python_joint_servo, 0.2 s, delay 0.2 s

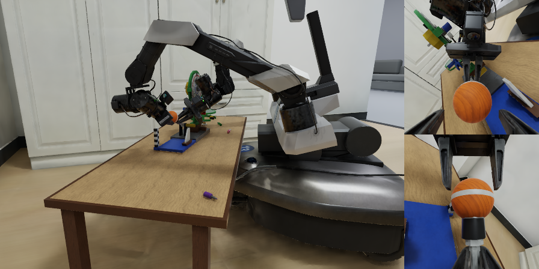R joints 51 142 -68 -60 -22 -53, 385 83 397, 73 47 -50, 67 -36 64, 11. L joints -3 136 -98 41 -63 140, 402 165 426, -9 -90 -44, -71 36 -61, 62. Camera 76 1048 600, 21 -95 -25, -98 -21 0
right.servo_j([0.887, 2.477, -1.183, -1.043, -0.376, -0.933])
right.gripper.move(0.011)
left.servo_j([-0.061, 2.379, -1.713, 0.709, -1.105, 2.443])
left.gripper.move(0.062)

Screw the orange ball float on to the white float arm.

right.gripper.move(0.000)
left.servo_j([-0.029, 2.390, -1.767, 0.814, -1.117, 2.511])
left.gripper.move(0.063)
